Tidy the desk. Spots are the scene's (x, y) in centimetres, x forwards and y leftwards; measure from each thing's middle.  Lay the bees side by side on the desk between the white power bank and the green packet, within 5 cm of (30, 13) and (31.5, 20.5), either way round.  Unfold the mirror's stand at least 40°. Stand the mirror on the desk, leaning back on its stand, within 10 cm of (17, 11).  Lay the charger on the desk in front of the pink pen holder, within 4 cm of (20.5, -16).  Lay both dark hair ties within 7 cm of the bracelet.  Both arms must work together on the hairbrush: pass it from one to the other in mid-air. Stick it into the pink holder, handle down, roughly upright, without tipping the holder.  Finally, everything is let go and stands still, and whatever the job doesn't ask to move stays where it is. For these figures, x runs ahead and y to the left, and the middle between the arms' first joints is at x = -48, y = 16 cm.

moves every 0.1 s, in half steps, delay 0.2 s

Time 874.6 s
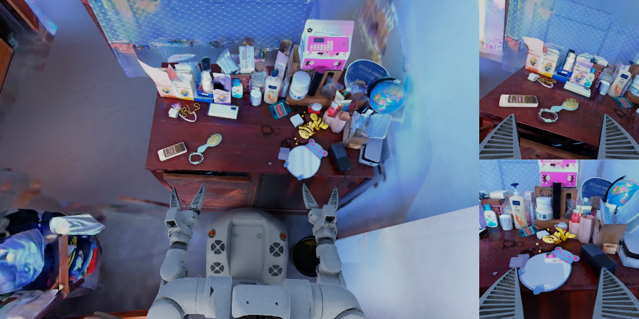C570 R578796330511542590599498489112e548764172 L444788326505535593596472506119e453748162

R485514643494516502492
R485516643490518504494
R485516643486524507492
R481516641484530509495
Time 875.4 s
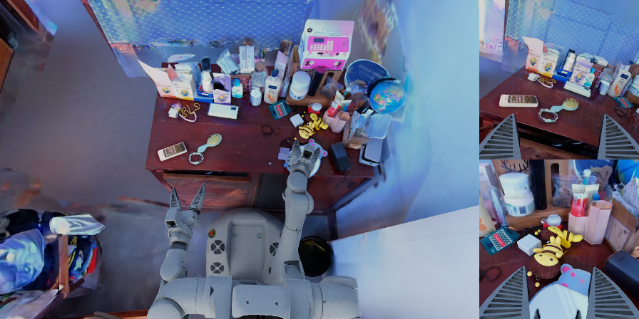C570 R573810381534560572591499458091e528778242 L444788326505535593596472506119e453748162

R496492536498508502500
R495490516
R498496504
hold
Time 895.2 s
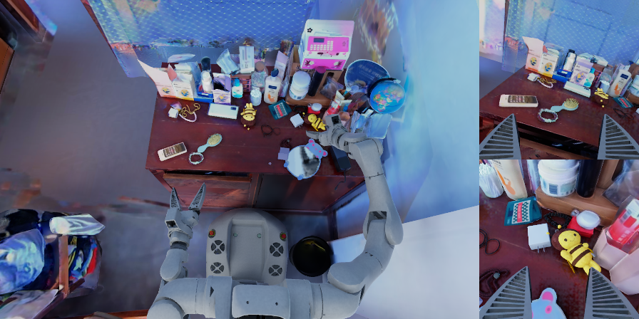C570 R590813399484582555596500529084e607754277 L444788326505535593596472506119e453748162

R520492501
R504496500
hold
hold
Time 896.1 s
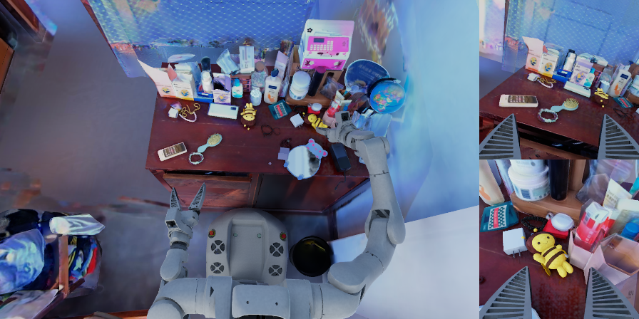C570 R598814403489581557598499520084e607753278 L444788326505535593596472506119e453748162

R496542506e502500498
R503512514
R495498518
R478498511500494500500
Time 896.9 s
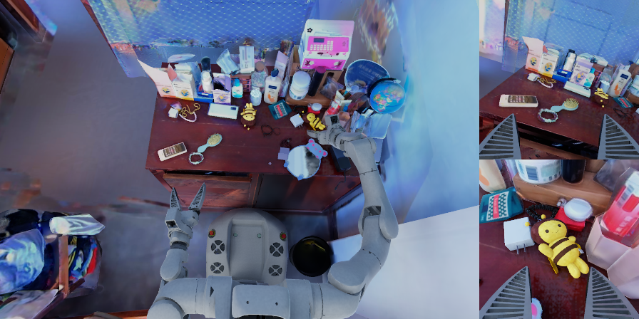C570 R591825405487583555597500523084e604755280 L444788326505535593596472506119e453748162

R473500489500488500493e518490493
R488502493500494500495
R502490504
R504496504
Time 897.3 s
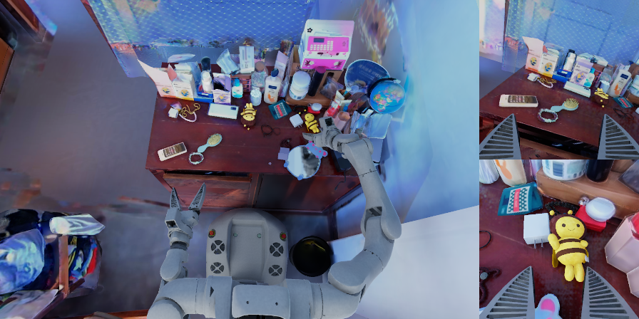C570 R584826402482583554595500532074e606754279 L444788326505535593596472506119e453748162

hold
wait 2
R504474508
R507450512
R511480528500498500495
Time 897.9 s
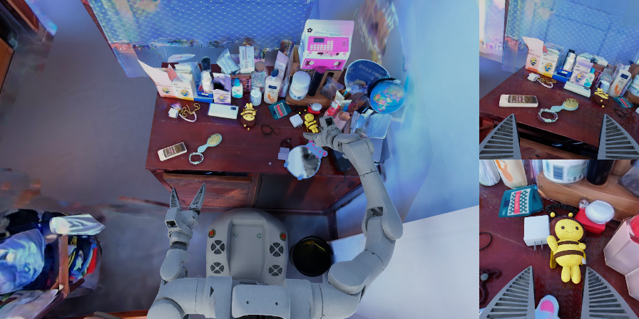C570 R585824403482582554595500532073e606753279 L444788326505535593596472506119e453748162

R514518543498498500495
R504532536500498500492
R493524524502500502492
R494520506500500500495
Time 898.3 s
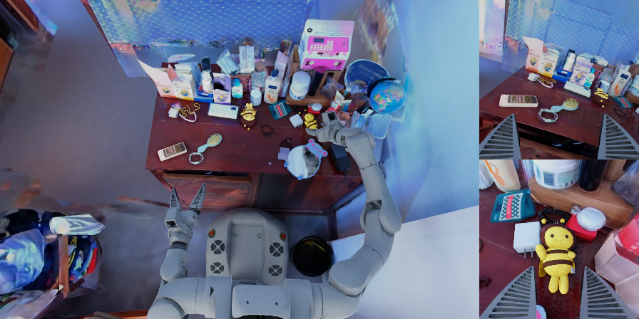C570 R588824408482583553595499533067e604750283 L444788326505535593596472506119e453748162

R494508500
hold
hold
hold
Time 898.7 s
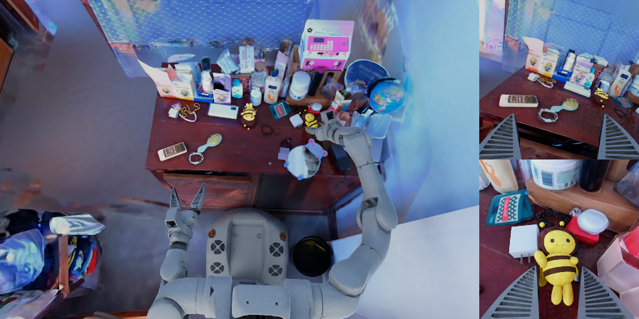C570 R587826411482582554595500532060e602751285 L444788326505535593596472506119e453748162

hold
R500502498500500500495
R500502500500500500495
R502502500500500500492
R502502498500500500492
R500502498500500500492
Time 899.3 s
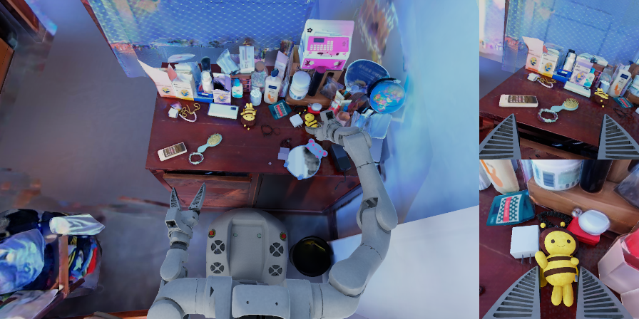C570 R587826411482582554595499533055e602751285 L444788326505535593596472506119e453748162

R502502498500500500492
R504504498500500500495
R502504498500500500495
R504472490500500500506
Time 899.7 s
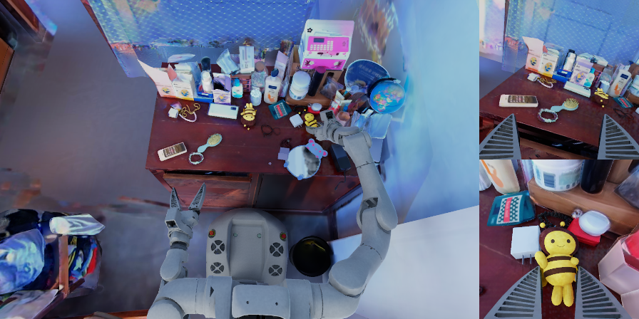C570 R586826411482582554594499533051e602751285 L444788326505535593596472506119e453748162

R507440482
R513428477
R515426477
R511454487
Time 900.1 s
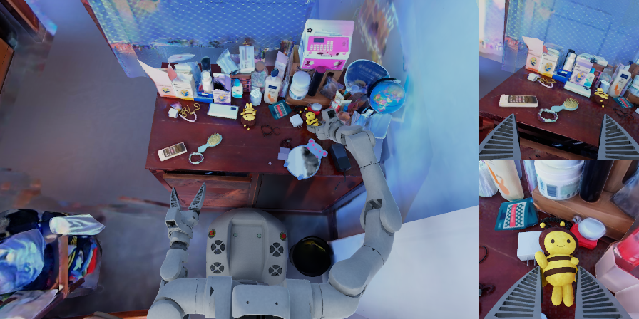C570 R586819409481582554594499533051e605749284 L444788326505535593596472506119e453748162

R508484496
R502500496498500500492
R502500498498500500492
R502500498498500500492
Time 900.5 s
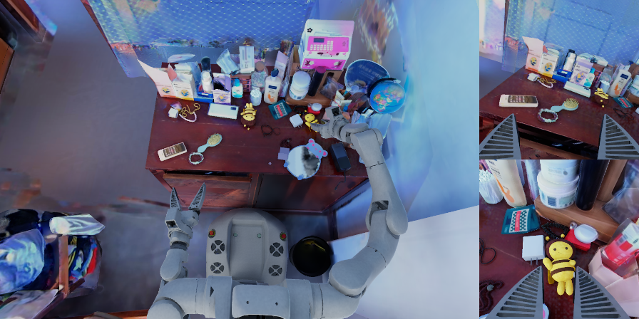C570 R588811407482582554594499533044e608747283 L444788326505535593596472506119e453748162

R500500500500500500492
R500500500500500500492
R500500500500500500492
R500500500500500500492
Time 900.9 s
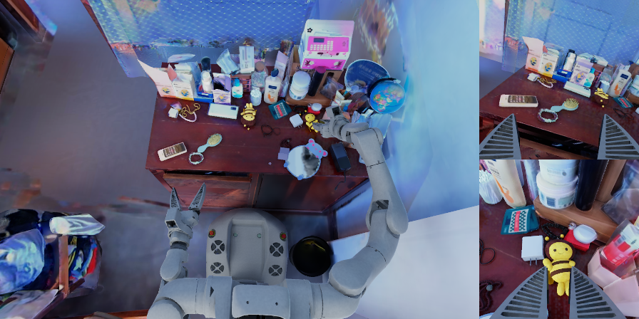C570 R588811407482582554594499533030e607746284 L444788326505535593596472506119e453748162

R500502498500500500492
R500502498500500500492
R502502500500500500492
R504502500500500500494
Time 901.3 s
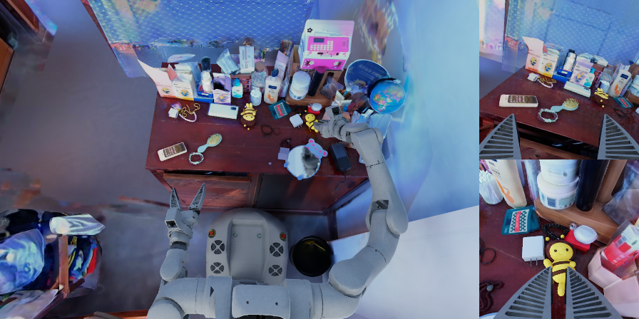C570 R588811407482582554594499533017e607746284 L444788326505535593596472506119e453748162

R502500500500500500495
R500502498498500500495
R502502498498500500495
hold
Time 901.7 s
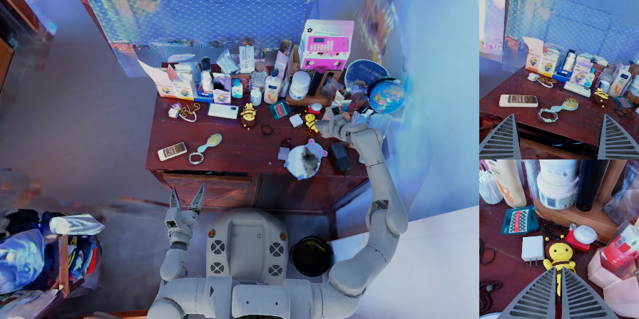C570 R588811407482582554594498533003e607746284 L444788326505535593596472506119e453748162

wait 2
R500502498500500500506
R502506498500498500529
R504512500498496502529
R508514502498496502536
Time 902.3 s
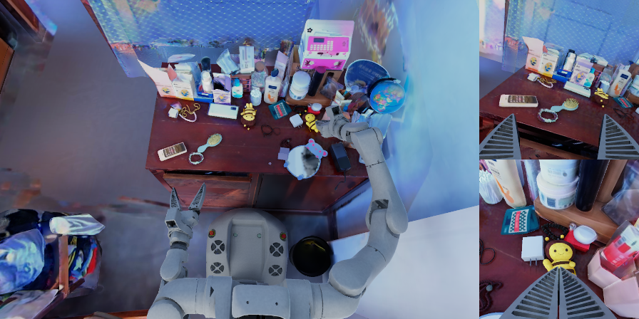C570 R588811407482582554594498534006e607746284 L444788326505535593596472506119e453748162

R510504508502496500522
R508504508502494500530
R508508506500494500521
R506500506500498500511
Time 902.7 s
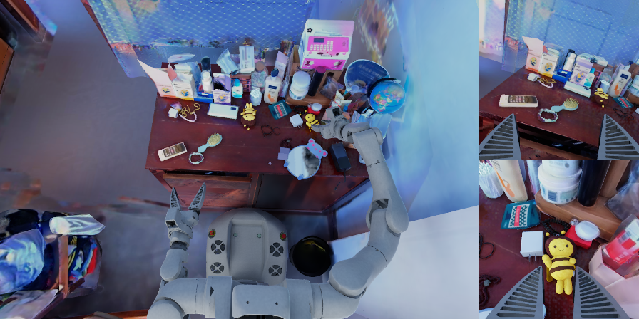C570 R589814407480583552593499537050e608745284 L444788326505535593596472506119e453748162

R502494506
R498496504
hold
hold
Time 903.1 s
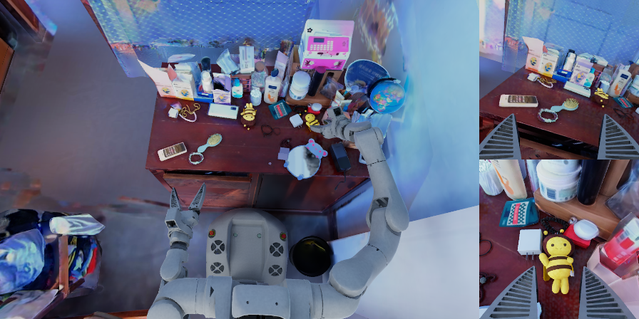C570 R590815407479583552592499539065e607745285 L444788326505535593596472506119e453748162

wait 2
R494522510500504500500
R491546516500508500500
R489558515
R488560511
R492548506
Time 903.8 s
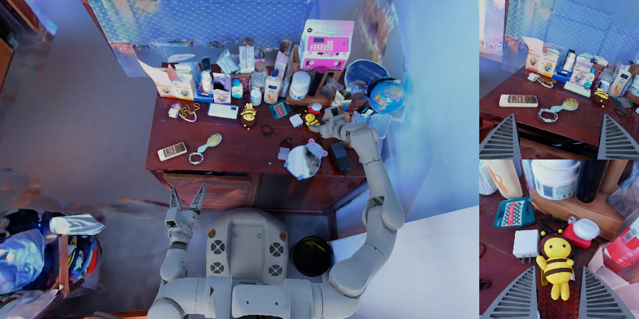C570 R589820410481583553593499536065e605746286 L444788326505535593596472506119e453748162

R492536502
R496520500
R498510498
R500506498
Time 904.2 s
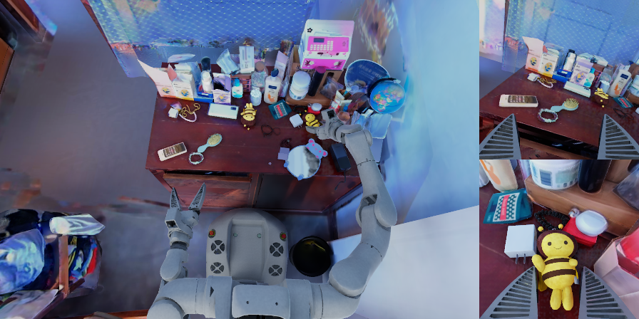C570 R588827412481583553594499535065e601749287 L444788326505535593596472506119e453748162

R500504498
hold
R498504498
R498504498
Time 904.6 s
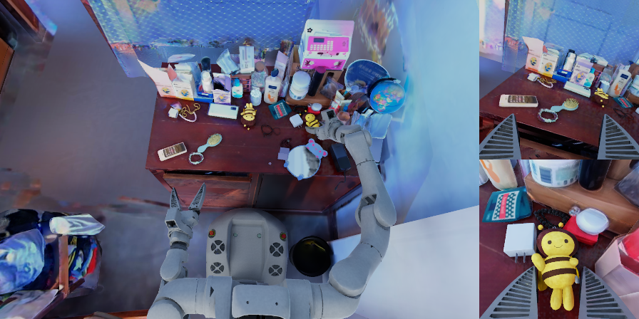C570 R588828412481583552594499535065e601749287 L444788326505535593596472506119e453748162

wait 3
R500502498500500500495
R500502498500500500495
R502500500500500500492
R502500500500500500492
R502500500500500500492
R502500500500500500492
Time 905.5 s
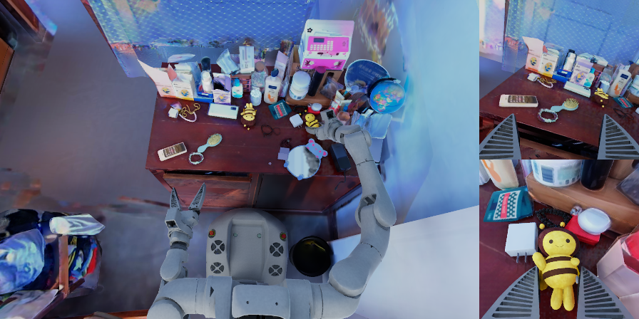C570 R588828412481583552593499536057e601749287 L444788326505535593596472506119e453748162

R502500500500500500492
R502500500500500500495
R502500500500500500506
hold
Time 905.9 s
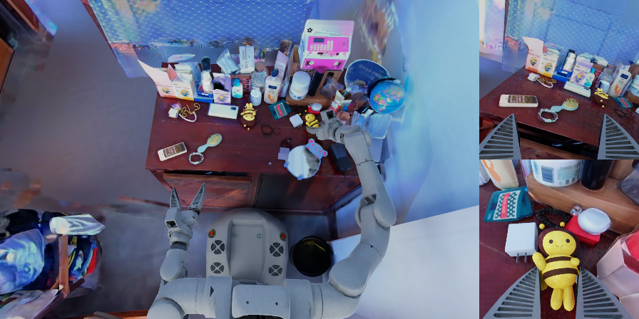C570 R588828412480583552593499536054e601749287 L444788326505535593596472506119e453748162

hold
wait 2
R502478494
R504458490
R507448488
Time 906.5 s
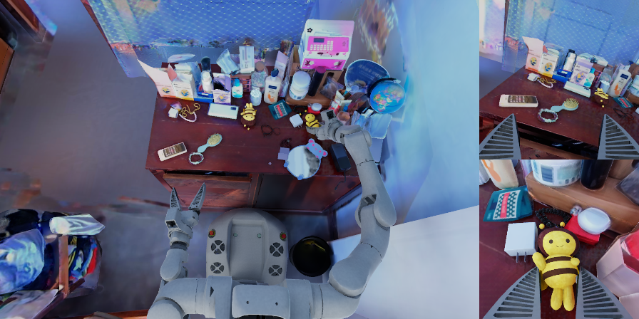C570 R588828411480583552593499536054e601749287 L444788326505535593596472506119e453748162

R509446488
R510444490
R508444490
R506464494
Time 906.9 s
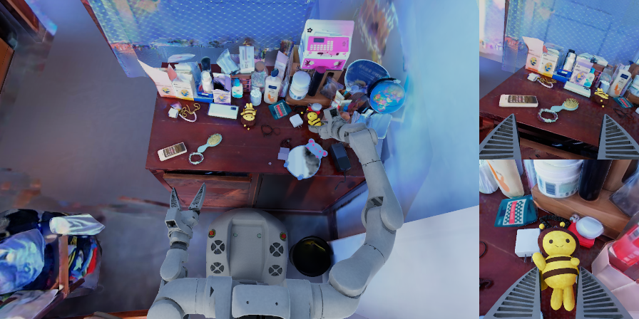C570 R588818409480583552593500536054e605747285 L444788326505535593596472506119e453748162

R504484500
R500496500
hold
hold
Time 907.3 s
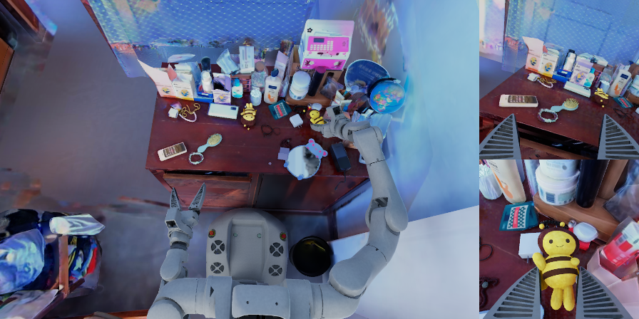C570 R589813408480583552593499536054e607745285 L444788326505535593596472506119e453748162

hold
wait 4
R474500505500506500500
R448502508500510500500
R404514504498514502500
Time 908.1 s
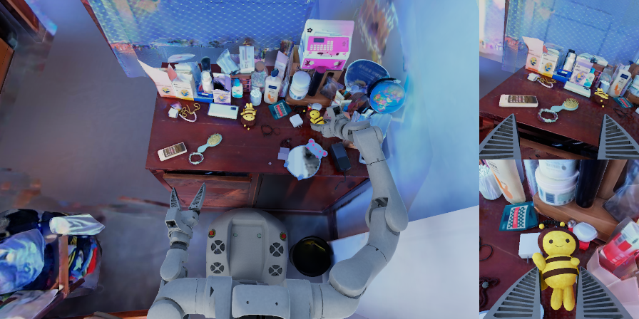C570 R589812408481583553594499534054e606745285 L444788326505535593596472506119e453748162

R380520508498520502500
R356526505496520502500
R344528505496518502500e377534526
R340526507496518502500e377520520
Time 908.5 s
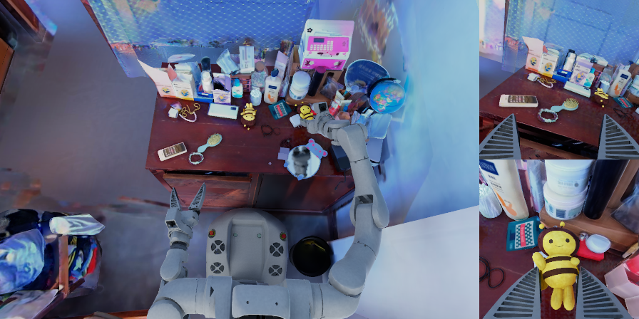C570 R574811412490582556598498520054e592751290 L444788326505535593596472506119e453748162

R355516517500522502500
R351514519500524504500
R351524517500522504500
R399542523500514502500
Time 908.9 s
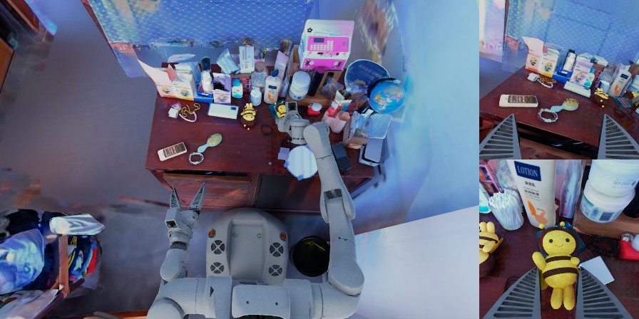C570 R546815415499583556600498504054e568754294 L444788326505535593596472506119e453748162

R445560527500506502500
R485548521
R497530512
R500512508502500500514
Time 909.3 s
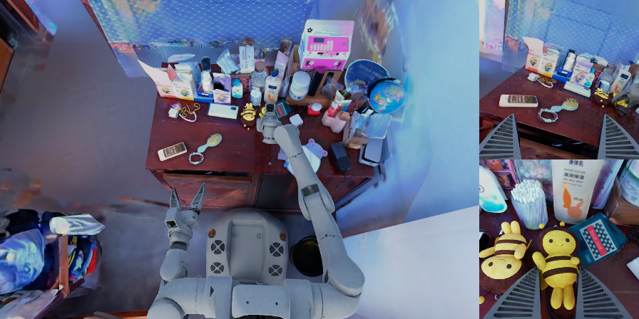C570 R529825418503583555600499495054e551751296 L444788326505535593596472506119e453748162

R500502504502500500509
R498498504
hold
R502502502
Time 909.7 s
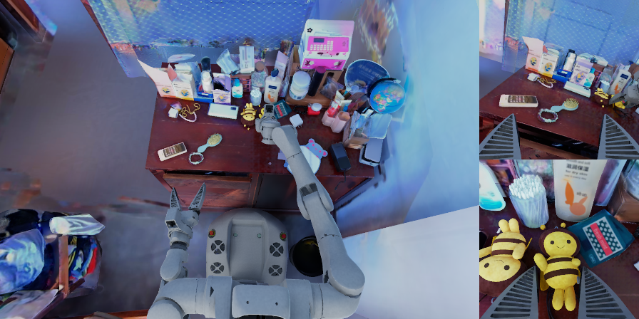C570 R529828419503583556600500495062e550750296 L444788326505535593596472506119e453748162

R504502502
R504504502
R502502502
hold
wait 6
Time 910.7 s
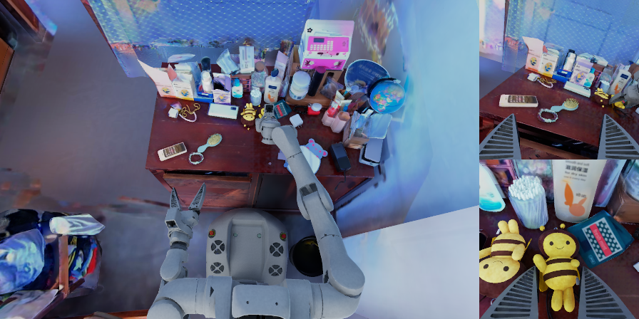C570 R529828420503583556600500495062e550750296 L444788326505535593596472506119e453748162

R500478494
R499452488
R507424476500498500500
R513406469500494500500
R559442481502476500500
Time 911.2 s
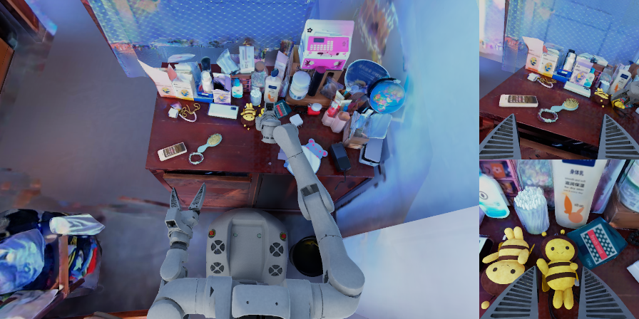C570 R529820418503582557600500495062e553751296 L444788326505535593596472506119e453748162

R604484491502460500500e634512500
R646514495502456496500
R656512503504458496500
R652506507506460498500e667450478
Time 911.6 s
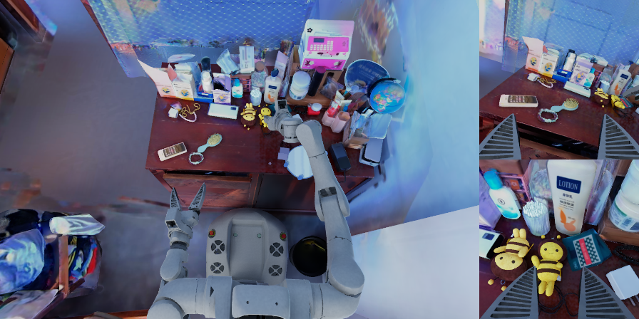C570 R539811415489582557599502516062e568753295 L444788326505535593596472506119e453748162

R653500511506460500500e643442475
R631494510506468500500e599450481
R605490509506476500500e563462487
R561484511504492498500
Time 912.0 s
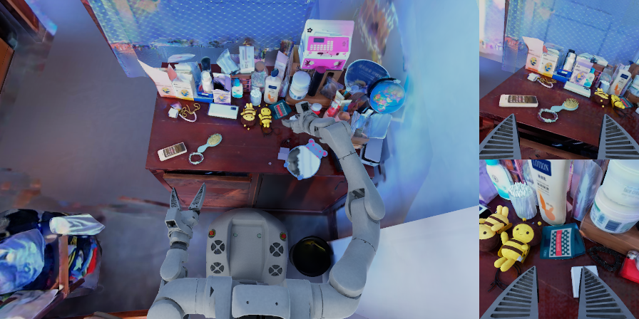C570 R559816415475581554591501541062e593748292 L444788326505535593596472506119e453748162

R518486509
R500492504
hold
hold
